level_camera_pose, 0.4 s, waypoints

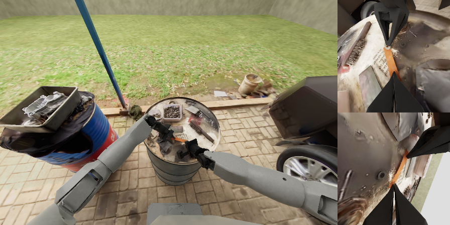R 122 702 326, -31 65 70, -26 -76 59, 2. L 35 705 366, 72 66 -20, -52 33 -79, 0. Base. Head 0 50. Camera 720, 0 77 64, 100 0 0
R530675331469565570474424559002 L509676341572566480448533421000 B500500500 E500500

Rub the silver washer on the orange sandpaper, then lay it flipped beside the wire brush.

R529676332469565569473424559000 L509677341572567480448532421000
